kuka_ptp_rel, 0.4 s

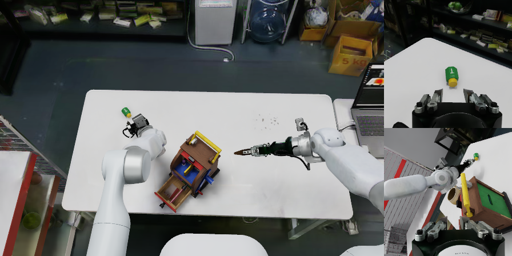R joints 47 37 -110 78 114 -31 -59, 500 -141 284, 3 92 -40, 44 -37 -82, 24. L joints 154 91 -34 -50 160 -21 -24, 752 303 53, 65 44 -62, 57 -82 1, 41. Camera 48 -13 1338, 46 3 -89, 3 -100 -2

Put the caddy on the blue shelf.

R: GRIP(25.2)
L: PTP_REL {A1 1.16, A2 -0.07, A3 0.26, A4 2.03, A5 0.25, A6 0.45, A7 0.14}
L: GRIP(39.5)
